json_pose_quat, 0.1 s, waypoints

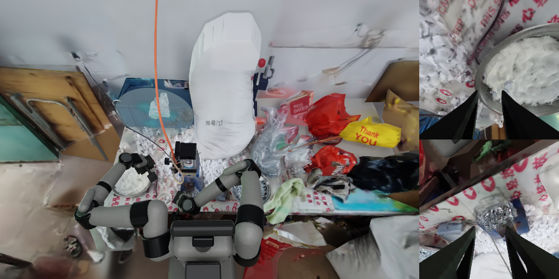R 252 79 120, 27 -12 -95, 48 88 3, 40. L 436 313 133, 13 5 -99, -59 81 -4, 30. Camera -156 1 1302, 56 -3 -83, -2 -100 3
{"right": {"position": [0.252, 0.079, 0.120], "rotation": [0.150, 0.248, 0.957, -0.024], "gripper": 0.040}, "left": {"position": [0.436, 0.313, 0.133], "rotation": [0.072, -0.308, 0.949, 0.004], "gripper": 0.030}}

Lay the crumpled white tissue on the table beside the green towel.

{"right": {"position": [0.262, 0.011, 0.115], "rotation": [0.143, 0.252, 0.957, -0.023], "gripper": 0.041}, "left": {"position": [0.492, 0.290, 0.111], "rotation": [0.069, -0.309, 0.949, 0.000], "gripper": 0.032}}
